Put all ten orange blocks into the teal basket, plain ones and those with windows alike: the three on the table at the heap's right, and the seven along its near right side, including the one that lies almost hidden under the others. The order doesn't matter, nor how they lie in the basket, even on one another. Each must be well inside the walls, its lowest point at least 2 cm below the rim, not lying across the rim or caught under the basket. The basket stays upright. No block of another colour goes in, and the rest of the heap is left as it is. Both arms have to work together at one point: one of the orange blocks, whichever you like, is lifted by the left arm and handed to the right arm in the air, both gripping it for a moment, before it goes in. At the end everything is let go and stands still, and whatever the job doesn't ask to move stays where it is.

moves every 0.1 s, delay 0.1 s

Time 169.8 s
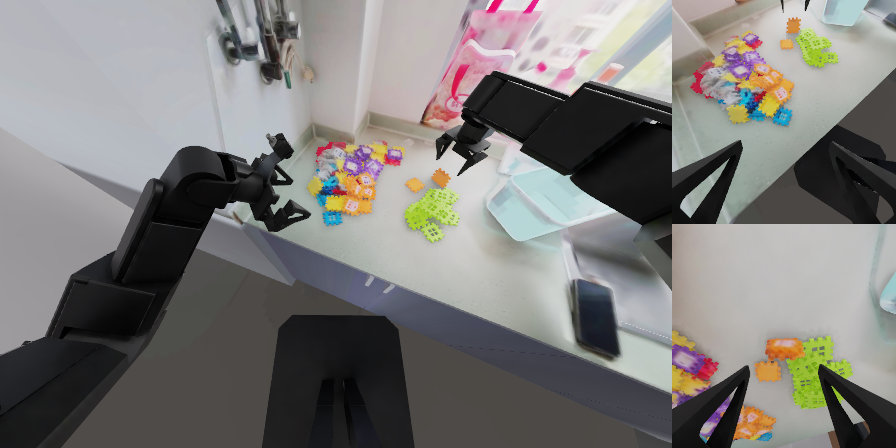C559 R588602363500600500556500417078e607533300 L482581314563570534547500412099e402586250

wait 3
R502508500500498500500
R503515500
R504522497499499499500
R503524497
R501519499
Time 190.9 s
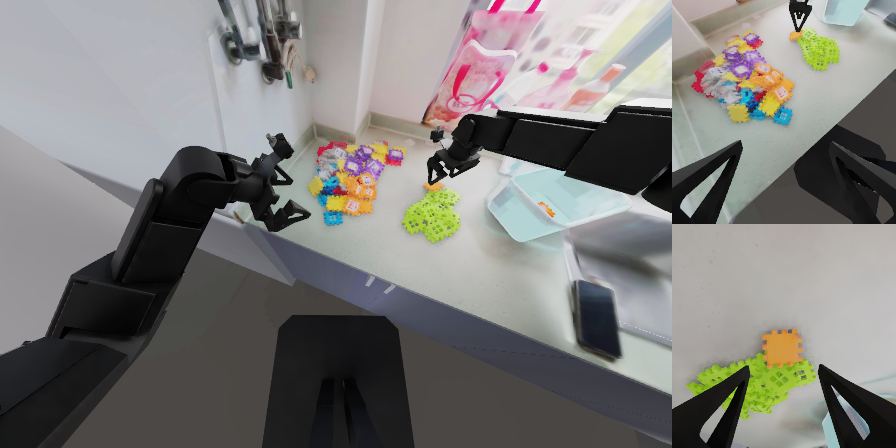C559 R583609356501600500592499539078e617527293 L482581314563570534547500412099e402586250

R495498505
R495498505
R496498504
R498498503
R500499502
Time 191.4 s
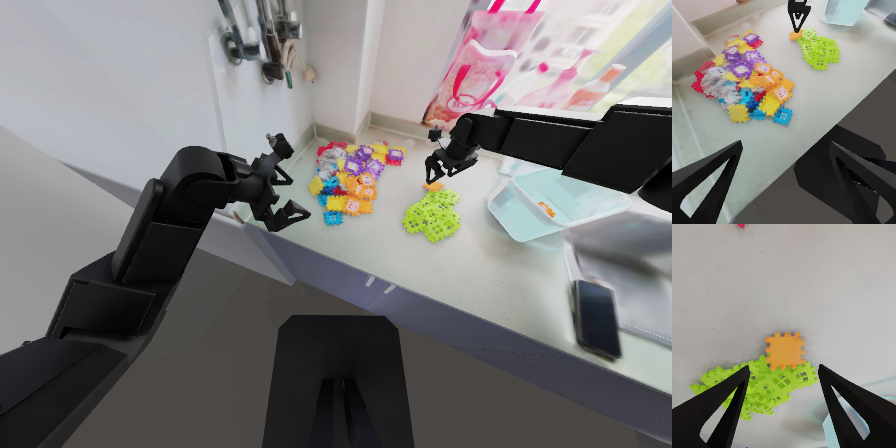C559 R582608356500600501592499540078e616527294 L482581314563570534547500412099e402586250

hold
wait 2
R500509501497501499500
R502518502494502498500
R501524501494503498500
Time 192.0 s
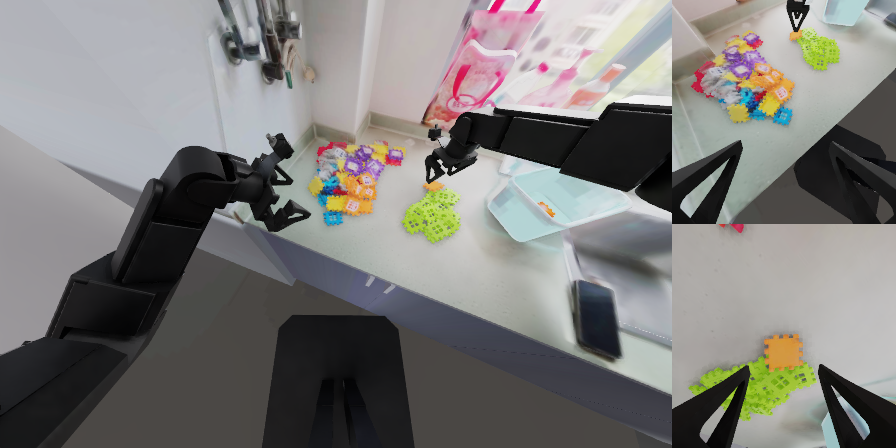C559 R582609358501600500592499540078e615527295 L482581314563570534547500412099e402586250

R502527499496503499500
R504529493497502500500
R504529491497501500500
R502522492
